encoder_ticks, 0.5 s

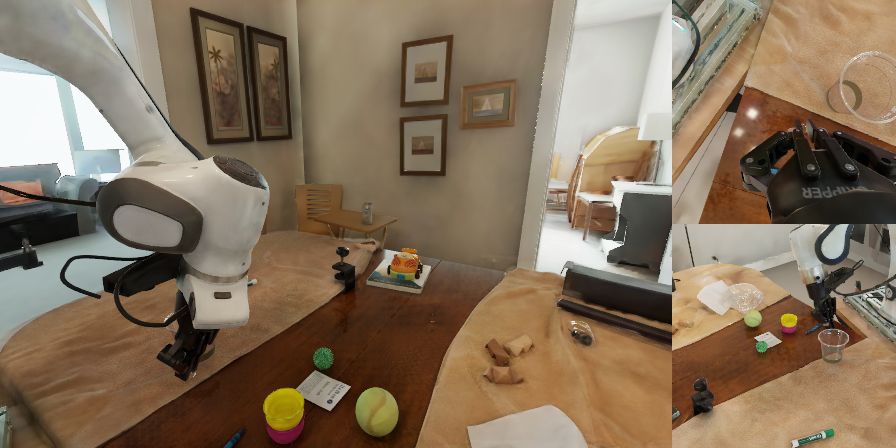R joints -12 -3 9 -160 32 139 26, 312 40 80, -20 35 -91, 84 55 3, 16. Camera 204 -449 435, 63 73 -27, 75 -66 -1
1909,2012,2152,227,2410,3633,2347,16

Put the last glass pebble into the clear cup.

1951,1806,2265,217,2279,3580,2514,0
